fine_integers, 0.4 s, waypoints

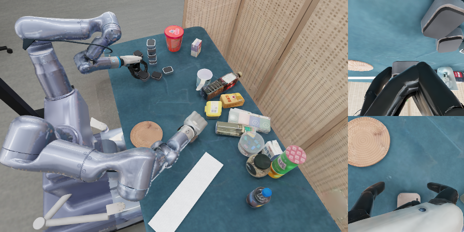R 448 -81 97, -26 44 -86, 87 50 0, 72, tips 7 84 131, -2 143 145, -13 80 91, -31 83 85, -46 81 73. L 336 287 82, 39 -57 -72, 83 55 1, 46, tips 13 93 120, 31 132 139, 33 73 86, 42 80 64, 57 79 56. Camera 252 -503 907, 17 50 -85, 95 -32 0
44817,-8135,9747,-13253,-22969,-3586,7153,741,8403,13104,-158,14274,14494,-1327,8016,9136,-3091,8320,8490,-4557,8146,7335,33618,28671,8250,11534,21387,-4474,4628,1272,9299,11974,3061,13221,13867,3258,7258,8612,4217,8012,6432,5750,7942,5638

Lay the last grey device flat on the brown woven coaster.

46532,-10438,6856,-13686,-23455,-3259,7918,743,8439,13073,-163,14225,14496,-1327,8016,9135,-3092,8320,8494,-4557,8146,7334,30234,44637,7146,11253,21579,-4365,2644,1276,9288,11988,3061,13144,13857,3258,7258,8612,4216,8012,6430,5752,7941,5642
